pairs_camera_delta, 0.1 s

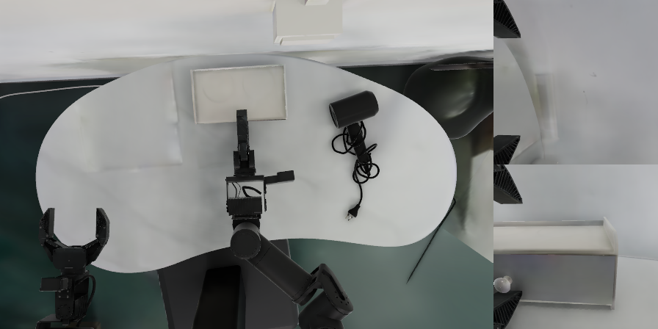R -11 -139 1100, -4 -99 15, 3 15 99, 99. L -406 86 991, 0 -100 9, 100 1 3, 108. Camera 1166, -1 17 -99

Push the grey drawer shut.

R: position x=-3 y=-14 z=-8 rotation rx=+0.6 ry=-0.3 rz=-0.1 grip=-1
